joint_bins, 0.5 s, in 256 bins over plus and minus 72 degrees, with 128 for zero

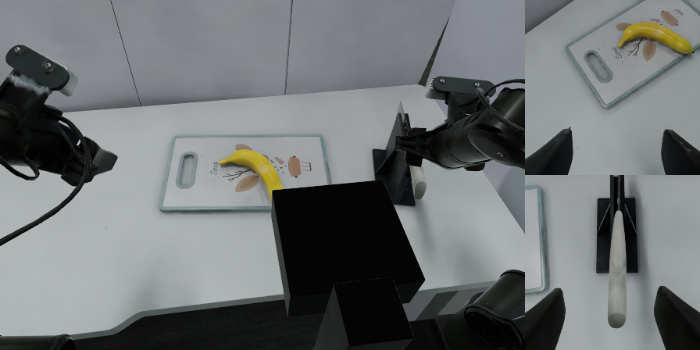R joints 30 55 -40 -30 55 54, 230 -276 217, 58 -13 -80, -22 -98 -1, 60. L joints -5 47 -55 -18 64 40, 208 219 306, 56 -33 -76, -63 -77 -13, 59. Camera -164 37 659, 65 -7 -76, -11 -99 0

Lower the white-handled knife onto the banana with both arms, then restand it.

131 127 129 125 129 132 154 128 128 128 128 128 128 154
